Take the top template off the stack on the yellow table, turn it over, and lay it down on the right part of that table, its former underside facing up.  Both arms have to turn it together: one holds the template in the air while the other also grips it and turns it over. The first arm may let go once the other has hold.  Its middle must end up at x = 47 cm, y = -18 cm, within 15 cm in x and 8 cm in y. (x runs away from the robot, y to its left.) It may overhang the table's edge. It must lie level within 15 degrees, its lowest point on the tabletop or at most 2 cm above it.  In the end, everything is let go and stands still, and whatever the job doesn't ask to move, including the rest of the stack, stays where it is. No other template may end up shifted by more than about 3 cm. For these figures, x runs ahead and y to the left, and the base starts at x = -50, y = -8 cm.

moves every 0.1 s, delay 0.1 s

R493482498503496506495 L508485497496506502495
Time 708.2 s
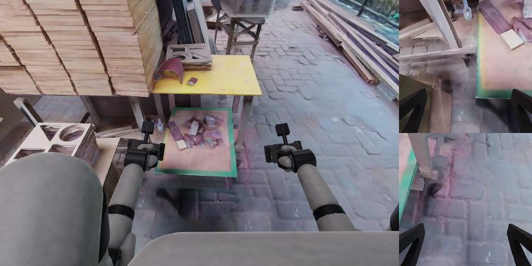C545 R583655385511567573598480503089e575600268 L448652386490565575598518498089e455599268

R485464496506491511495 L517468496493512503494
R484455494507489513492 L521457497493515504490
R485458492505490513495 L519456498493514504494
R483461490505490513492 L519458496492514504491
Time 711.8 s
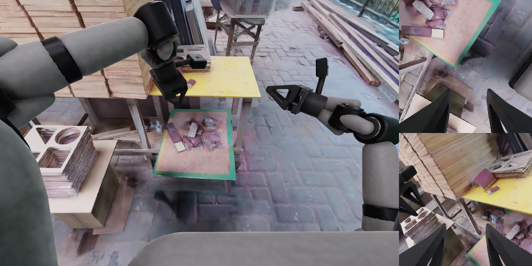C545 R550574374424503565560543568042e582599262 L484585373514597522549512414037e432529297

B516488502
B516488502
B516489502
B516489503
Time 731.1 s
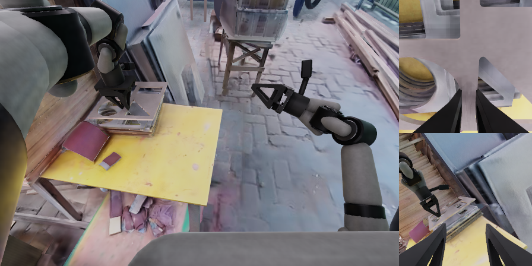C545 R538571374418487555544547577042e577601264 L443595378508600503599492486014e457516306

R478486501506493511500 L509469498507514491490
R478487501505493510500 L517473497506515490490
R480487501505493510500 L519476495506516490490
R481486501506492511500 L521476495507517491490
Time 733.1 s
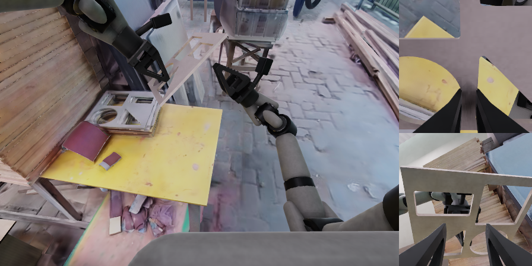C545 R511557375427432511484532593042e560597280 L480563368565576500533472410014e434500283

R497492499503498504500 L508496496502505498490
R497493499502498504500 L507497497502505498490
R497493499502498504500 L507496497502505498490
R497492499502498504500 L507496497501505498490
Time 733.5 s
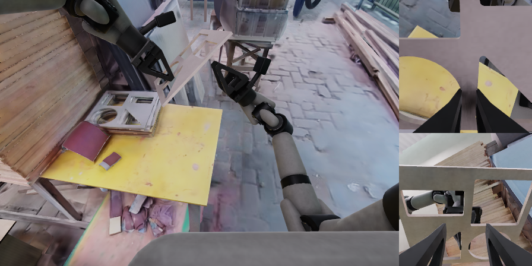C545 R510556375430429508481530593042e558596281 L484562367567574498527473407014e434500283

R498493500502499503500 L505497497501503498490
R499494499 L503498498
R499495499
R499496499
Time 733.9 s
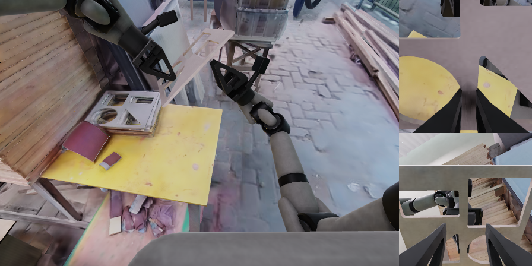C545 R510555375431428507479529593042e557596282 L485562366568573496523473406014e434501283

R499496499
R499496499
R500496499
R500497500
R500498500
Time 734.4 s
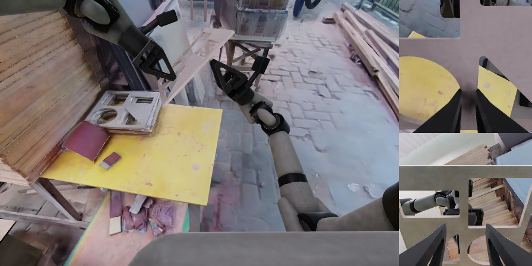C545 R510555375432427507479528594042e557596282 L485561366569573496523473406014e433501283

R500498500
R500498500
R500498500
R500498500
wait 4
R495494500
R491489500
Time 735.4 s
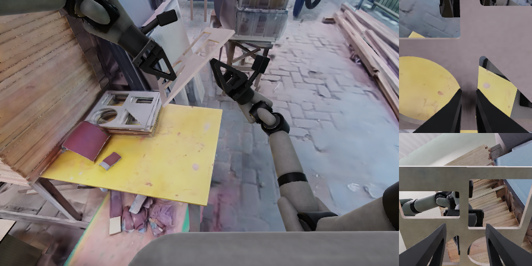C545 R510554375432427506479528594042e557596283 L485561366569573496523473406014e433501283

R488486500500499501500
R489484500
R489485501
R489485501
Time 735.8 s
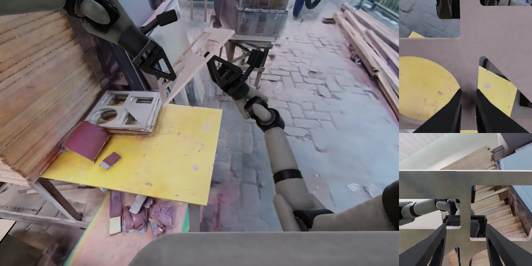C545 R505549375433426505478527594042e555595284 L485561366569573496523473406014e433501283

R488486500
R487486500
R492492500500499500460
R496498500500499499460
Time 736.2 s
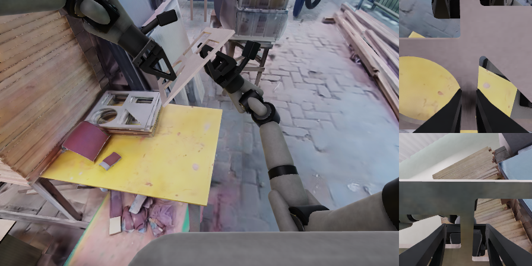C545 R501543375433426505477526594035e553594285 L485561366569573496523473406014e433501283

R499502501499500499473
R499502500500500499487
R499502500500500499487
R499502500499500499487
hold
R499502500
R499502500
R499502500
R499502500
R499503500
R499502500
R499502500
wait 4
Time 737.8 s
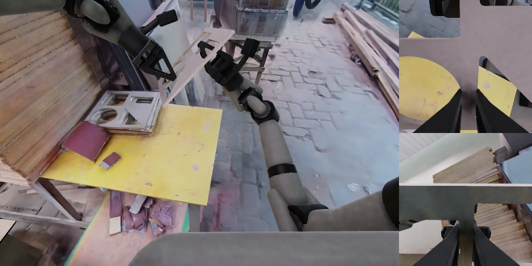C545 R501543375433426505477527594013e553594285 L485561366569573496523473406013e433501283

hold
L500500501500500500523
L500500500500500500523
L500500500500500500519
R501498500
R501498500
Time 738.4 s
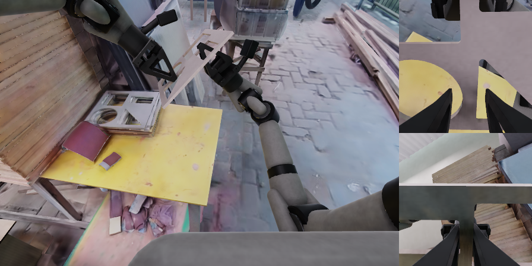C545 R500544375433426505477527593013e553594285 L485561366569573496523474406034e433501283

R501498500
hold
R501498500502499492490 L494494499
R500497499502499484490 L488488500
R501495499503499480490 L483486500499499502500
R501496499503500480490 L479484501500497503500
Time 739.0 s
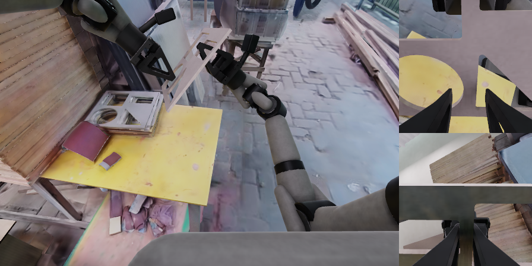C545 R500543374424435503479529593013e557592287 L483560366569573496523473406034e433500282

R499501500502500479490 L480486500499496505500
R499502500502500479490 L480488499499494507500
R498502499502499480490 L479490499499493508500
R498502499503499480490 L479492498499493508500
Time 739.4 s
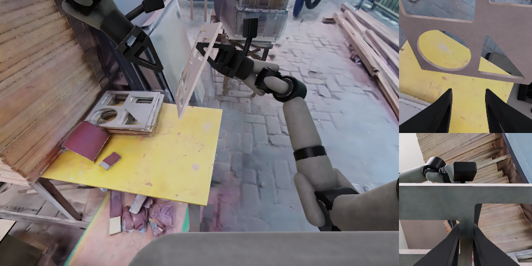C545 R499543373409459500486531594013e567587291 L476554366563577499531474408034e433497280

R497504498503499479490 L478495498499493507500
R496506497503499479490 L476495499499493507500
R495507497503500480490 L475497498499493508500
R495509498502500480490 L475497498499493508500
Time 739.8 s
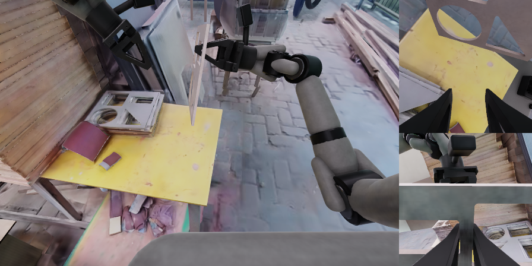C545 R498546372401485497492531595013e575580296 L469553365556583503541476412034e434494277

R495510497502499480490 L475499497499493508500
R496509498503499479490 L473500497499492508500
R495511498503500479490 L472502497499492508500
R495511497503500480490 L472502497500492507500e494500493
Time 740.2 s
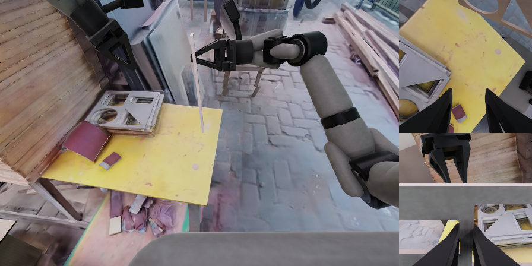C545 R495551370401513495499530596013e580571299 L460553364546589506551479417034e434492275

R495513497503499480490 L472504496500493507500e493501493
R495515498503500480490 L473506494499493507500
R495515499503500480490 L474512493498493507500
R496518500502500480490 L473512493498493508500
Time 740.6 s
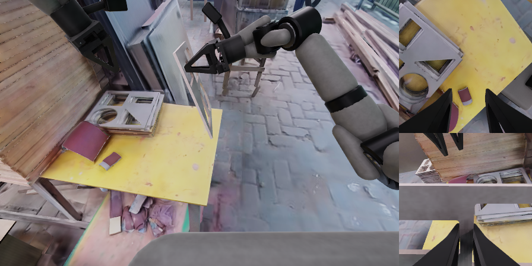C545 R491557367408540493504526597013e582561303 L449554363536593510561484423034e433492272

R496519500502500480490 L480508495499495506500
R496518499503500480490 L488504496499498503500
R495520499503500480490 L495501498
R495520501503500480490 L497501498
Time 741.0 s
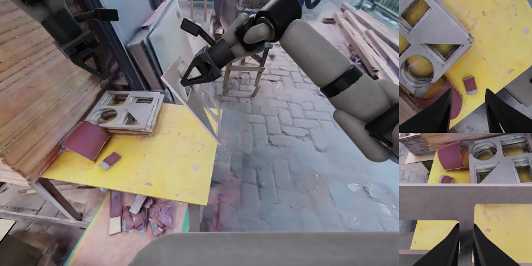C545 R489566366423564493510522597013e580551307 L442557362530595511566487426034e432492271

R493520500503499481490 L498500498
R492520499504499481490 L498500498
R492522499503499481490 L498500498
R492524499503499481490 L499500498
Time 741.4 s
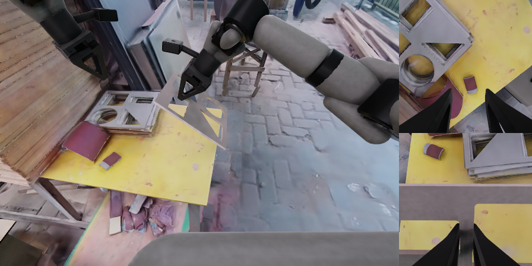C545 R487577364444583494513515598013e574542310 L442558361530595511567487426034e432492271

R493524500503499481490 L499500499
R492525500503499481490 L499500499
R492526499503499481490
R492527499503499481490
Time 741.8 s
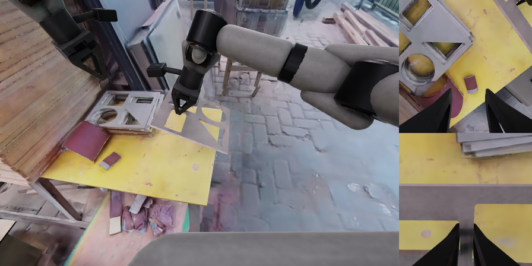C545 R485590364469595497515508599013e562535312 L442558361529595511567488427034e432492271

R492528499502499481490
R492526499502499483490
R492515499502499489490
R493511500501499495490e479496497
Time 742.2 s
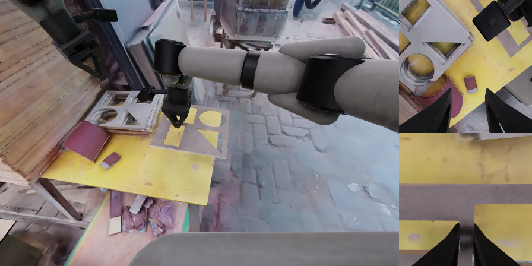C545 R483602363493600499515502599013e547533312 L442558361530595510566487426034e432492271

R496512502501500497490e486499498
R498514501
R496512500500500499490
R496511500500499499490
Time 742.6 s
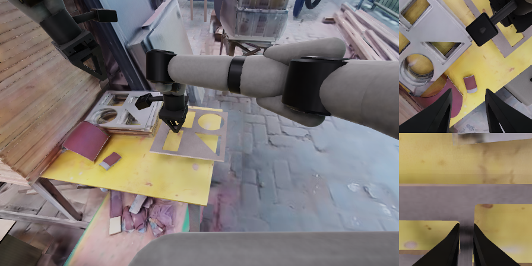C545 R482607363498600499515501599013e541533311 L442558361530595510566487426034e432492271

R497508501
R497507501501499499490
R498508502
R498508501501500499490
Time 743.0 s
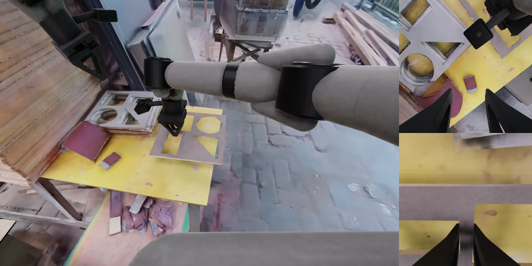C545 R481610363499600499515501599013e539534311 L442558361530595510566487426034e432492271

R498507501
R499503502
R499501502
R500500502
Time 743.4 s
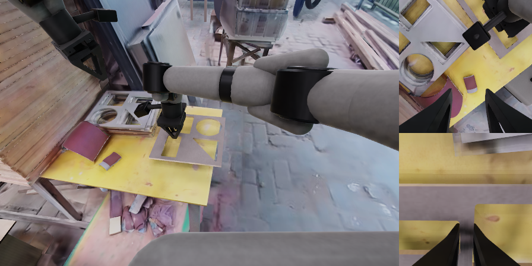C545 R481612363500600499515501599013e538535311 L442558361530595510566487426034e432492271

R499500502
R500500502e497496499
R499500502
R499498501
R498497502
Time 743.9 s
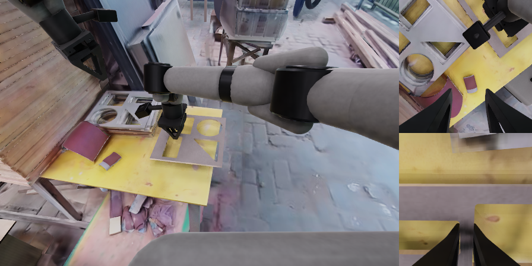C545 R482613363500600499515501599013e537535310 L442558361530595510566487426034e432492271

R498498501
R498498501
R498498501
R498498501
R498498501
R498499501
hold
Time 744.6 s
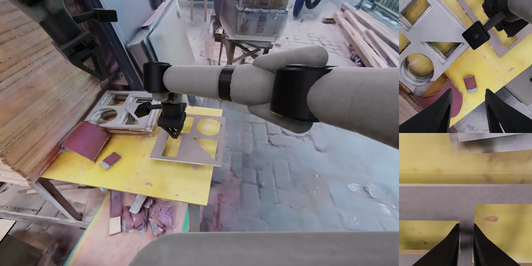C545 R481612363500600500515500599013e537535310 L442558361530595510566487426034e432492271

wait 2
R500501500
R500502500
R501505500
R500508500
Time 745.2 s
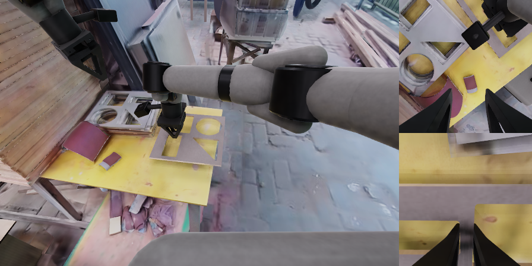C545 R481612363500600500514500599013e537535310 L442558361530595510566487426034e432492271

R500509499
R500509499
R500507500
R501507500
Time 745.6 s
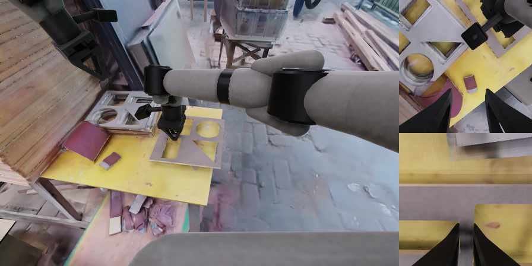C545 R481615363500600499515501599013e536536310 L442558361530595510566487426034e432492271

R501507501
R501507501
R501507501
R501506500
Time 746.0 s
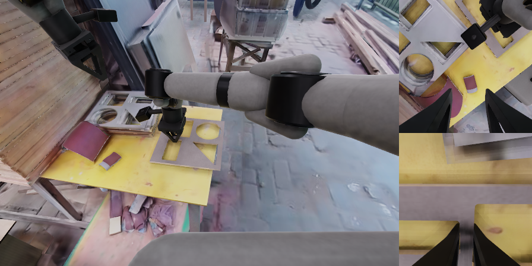C545 R481617363500600499515501599013e536537310 L442558361530595510566487426034e432492271

R500500500
hold
R501500500
R502500499
R502500499
R502500500
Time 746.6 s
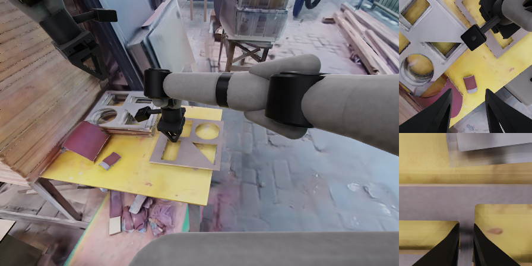C545 R480617363499600500514500599013e536537310 L442558361530595510566487426034e432492271

R504501501
R504501501500501499527
R504501500500501499527
R503501500500501500523
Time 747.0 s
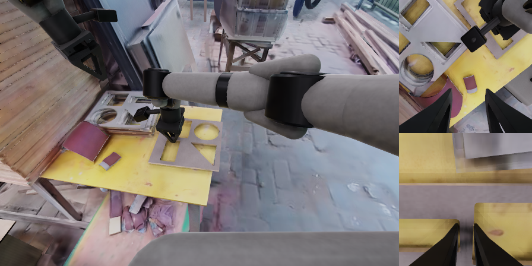C545 R479617362499600500514500599026e536537310 L442558361530595510566487426034e432492271

R504501501500501499505
R505501500
R503501500
R503501500
R504487500
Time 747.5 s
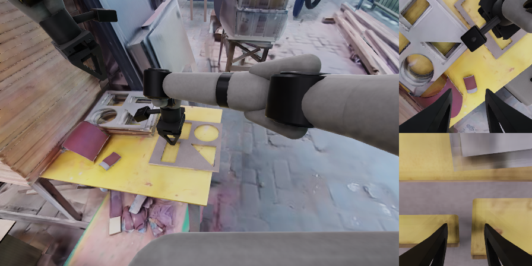C545 R480617363499600500514500599039e536536310 L442558361530595510566487426034e432492271

R503473500
R508454500
R516445499
R515463502
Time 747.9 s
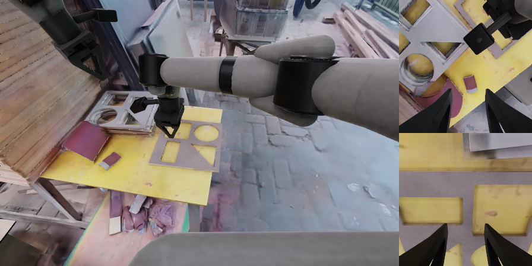C545 R480604362499600500513500599039e538531311 L442558361530595510566487426034e432492271

R510487504
R506504499
R504504498
R504504498
R504504498
R504504498
R504504498
R504503498
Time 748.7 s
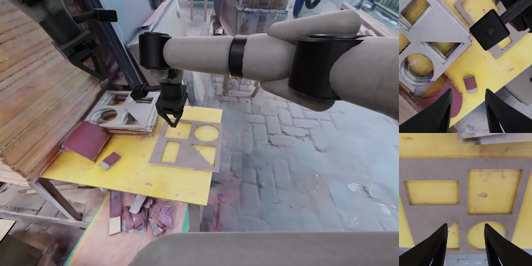C545 R482597363499600502513499599039e541525311 L442558361530595510566487426034e432492271

R503502498
R502501499
R501501499
R501501499
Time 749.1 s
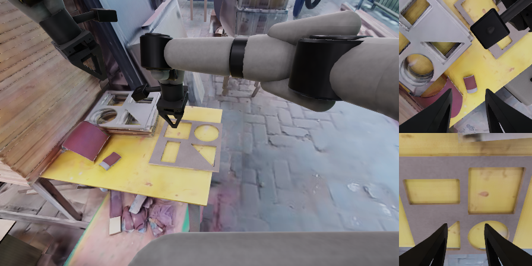C545 R483597363500600501514499599039e541525311 L442558361530595510566487426034e432492271

R501501499
hold
R501501499
hold
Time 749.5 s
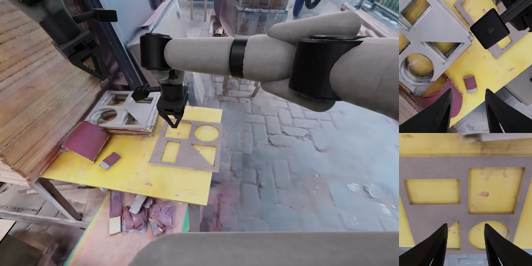C545 R483597363500600501514499599039e541525311 L442558361530595510566487426034e432492271

hold
hold
hold
hold
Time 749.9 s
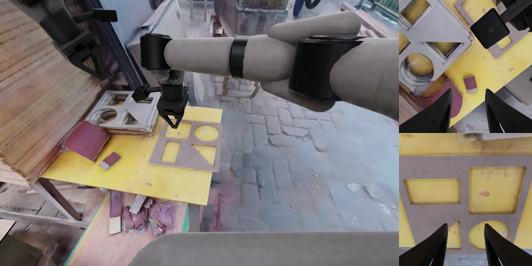C545 R483598363500600500514500599039e542525311 L442558361530595510566487426034e432492271

hold
hold
hold
hold
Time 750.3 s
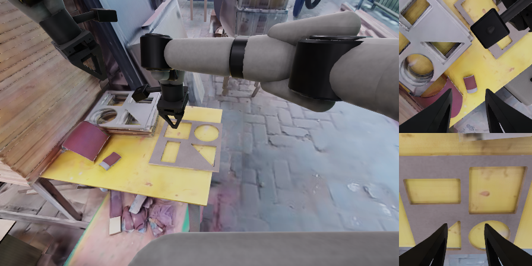C545 R483598363500600500514500599039e542525311 L442558361530595510566487426034e432492271

done
